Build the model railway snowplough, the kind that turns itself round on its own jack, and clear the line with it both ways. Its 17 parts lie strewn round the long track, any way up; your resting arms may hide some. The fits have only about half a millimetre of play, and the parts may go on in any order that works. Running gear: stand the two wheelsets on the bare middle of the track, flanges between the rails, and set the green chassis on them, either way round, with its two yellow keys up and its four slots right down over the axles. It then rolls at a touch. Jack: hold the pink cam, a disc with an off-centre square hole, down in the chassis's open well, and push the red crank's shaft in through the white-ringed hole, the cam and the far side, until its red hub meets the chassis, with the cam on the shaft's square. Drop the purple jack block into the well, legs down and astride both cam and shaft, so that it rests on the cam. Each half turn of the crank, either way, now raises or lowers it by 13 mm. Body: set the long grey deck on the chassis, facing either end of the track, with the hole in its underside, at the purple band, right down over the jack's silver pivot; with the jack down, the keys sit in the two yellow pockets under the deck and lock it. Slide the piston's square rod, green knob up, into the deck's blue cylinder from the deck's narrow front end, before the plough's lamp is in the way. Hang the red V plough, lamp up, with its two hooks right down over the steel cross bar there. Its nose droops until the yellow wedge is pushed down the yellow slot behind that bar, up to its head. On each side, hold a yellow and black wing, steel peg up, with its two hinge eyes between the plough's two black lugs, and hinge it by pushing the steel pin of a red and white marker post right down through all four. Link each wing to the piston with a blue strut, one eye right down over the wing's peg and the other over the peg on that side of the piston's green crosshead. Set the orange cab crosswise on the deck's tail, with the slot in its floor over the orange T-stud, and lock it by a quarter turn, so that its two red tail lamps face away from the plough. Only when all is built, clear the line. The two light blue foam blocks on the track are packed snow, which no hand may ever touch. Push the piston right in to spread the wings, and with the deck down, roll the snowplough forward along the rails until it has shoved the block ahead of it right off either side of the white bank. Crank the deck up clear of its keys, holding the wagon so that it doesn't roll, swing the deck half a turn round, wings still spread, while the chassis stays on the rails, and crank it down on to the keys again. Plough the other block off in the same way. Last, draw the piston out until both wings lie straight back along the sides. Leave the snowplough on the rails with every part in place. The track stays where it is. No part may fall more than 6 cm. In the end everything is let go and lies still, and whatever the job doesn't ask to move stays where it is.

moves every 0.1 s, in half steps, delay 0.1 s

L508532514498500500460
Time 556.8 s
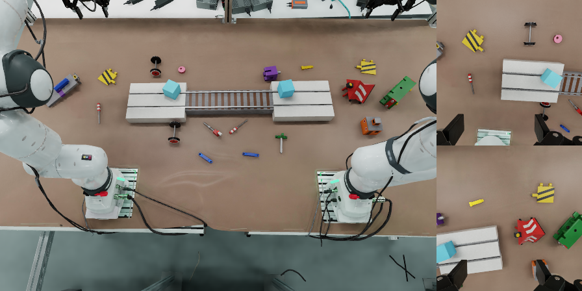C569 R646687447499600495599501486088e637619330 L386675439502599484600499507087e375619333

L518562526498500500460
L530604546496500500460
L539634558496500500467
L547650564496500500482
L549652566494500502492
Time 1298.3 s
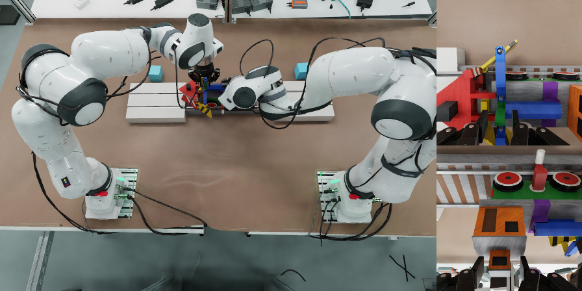C569 R515737417498572570400499498051e604625327 L481745416499600500600501501034e407628337

R504494494 L502496502
R504494494
R504494494
R504496494
R504496494
R506498494
R506500494
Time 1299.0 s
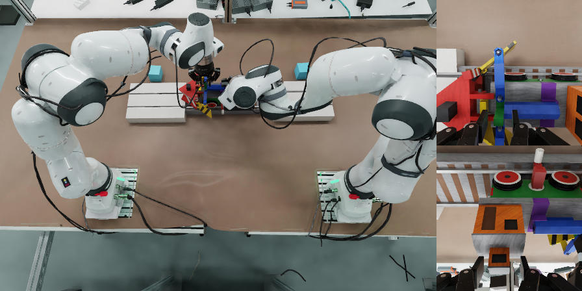C569 R515736417498571570400498498051e604624327 L481745416499600500600501501034e407628337

R506502494
R504502496
R502502498
hold
hold
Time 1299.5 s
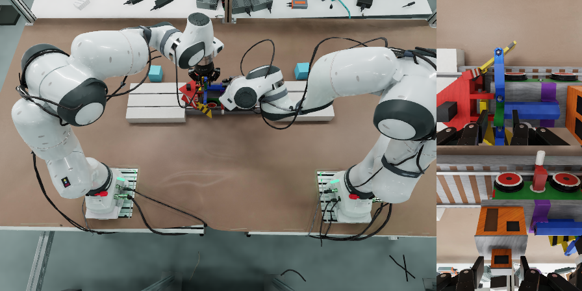C569 R515736416498572570400499498051e605624327 L481745416499600500600501501034e407628337

R500500500500500500479 L498502498500500500466
R500500500500500500479 L498500498500500500466
R500500500500500500481 L498500498500500500467
L498500498500500500482
L500502498500502500488
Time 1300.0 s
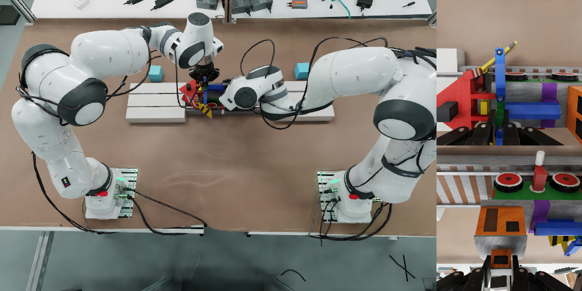C569 R515736416498572570400499498030e605624327 L481745416499600500600501501012e407628337

L500502498500502500488
L500502498500502500488
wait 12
L496502500
L492502500
L488502500
L484500500
L480500500
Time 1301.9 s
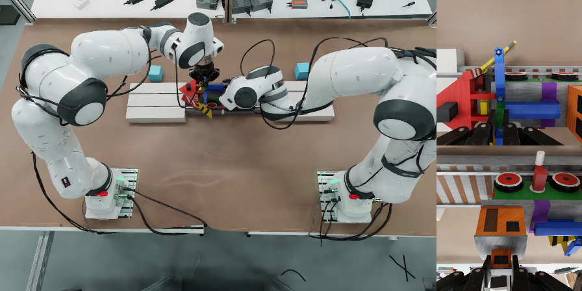C569 R515736416498572570400499498030e605624327 L481745416499600500600501500012e407628337

L478500498500498502490
L474500498
L470500498
L466500498
L464500498
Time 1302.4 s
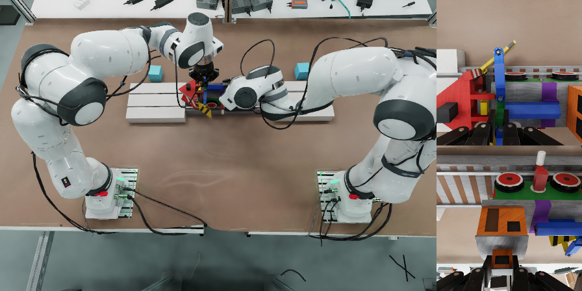C569 R515736416498572570400499498030e605624327 L481745416499600500600501500012e406628337

L462500498
L462500498
L462500500
L460500500
L460500500
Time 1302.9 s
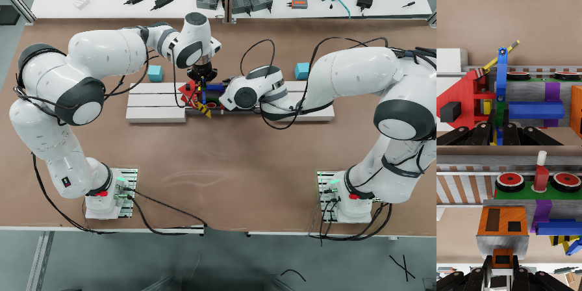C569 R515736416498572570400498498030e605624327 L479745416499600500600501500012e405627336

L458500500
L458500500
L458500500
L458500500
L458500500
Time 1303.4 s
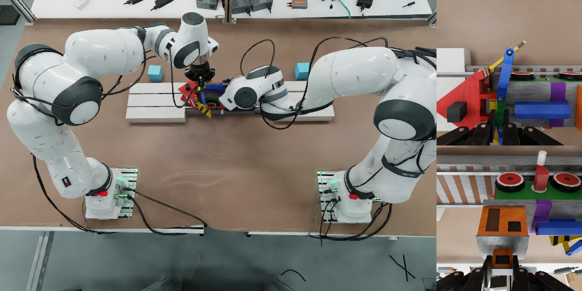C569 R515736416498572570400498498030e605624327 L476745416500600500600500500012e404627336

L458500500
L458498500
L458498500
L458498500
L462498500
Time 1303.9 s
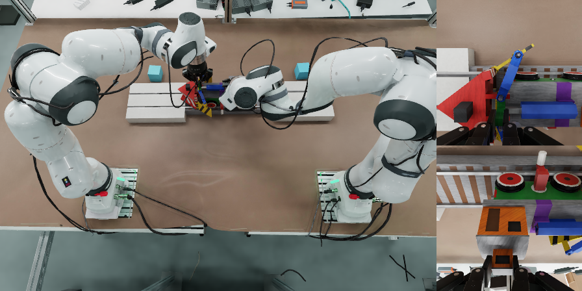C569 R515736416498572570400498498030e605624327 L474745416500600499600500500012e403626336

L466498500
L470498500
L472498500
L474498500
L478498500
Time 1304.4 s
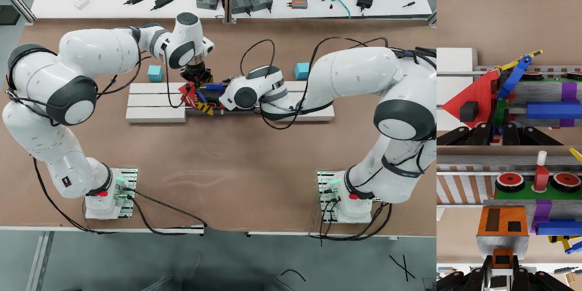C569 R515736416498572570400498498030e605624327 L472745416499600499600501500012e402625335

L484498500
L488498500
L500500500500500500490
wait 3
L496498500
L494498500498500504490
L490498500
L486496500
L484496500
L480496500
L480496500
L480496500
L480496500
L480496500
L480496500
L480496500
L480496500
L480496500
L480496500
L480498500
L482496500
